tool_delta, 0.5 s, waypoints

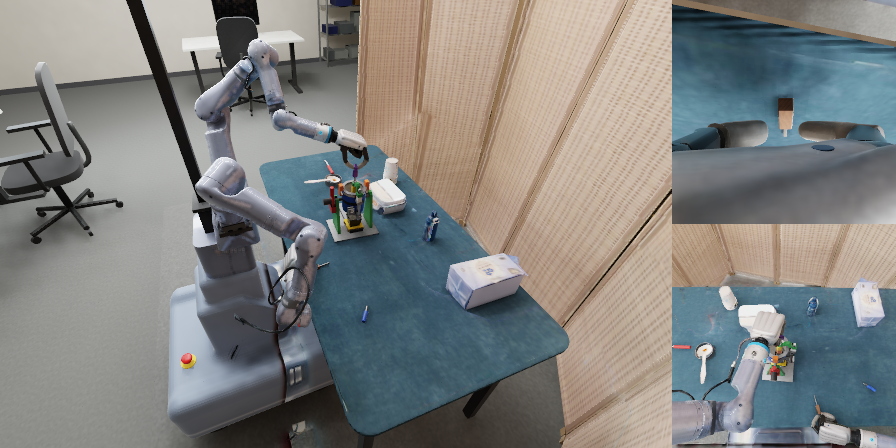R -102 839 758, 48 82 31, -53 -1 85, 24, tips -8 109 109, -24 132 133, -28 82 82, -48 88 81, -64 89 70. L 66 587 1000, 7 97 -22, 99 -5 9, 9, tips -18 111 98, -2 122 132, 8 89 66, 27 85 67, 45 85 61. Camera 873, -1 65 76, 100 1 0

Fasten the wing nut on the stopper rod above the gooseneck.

R500500500500500500506t500500499i500499500 L499499504500500503491t500500500i500500500r500500500
